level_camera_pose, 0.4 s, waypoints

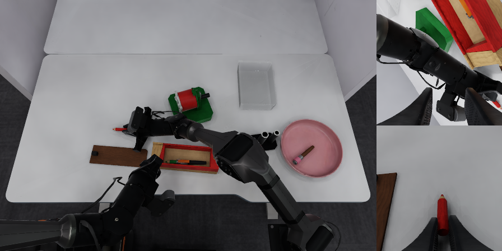R -220 857 366, -87 47 14, 17 2 99, 11. L -99 697 197, 22 60 77, -57 72 -39, 30. Camera 876, 0 91 41, 100 0 0
R445714341413547514517502599011 L475674299522560577443572461030

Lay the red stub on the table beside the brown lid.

R445714343412545516518500598024 L475674299522560577443572460030
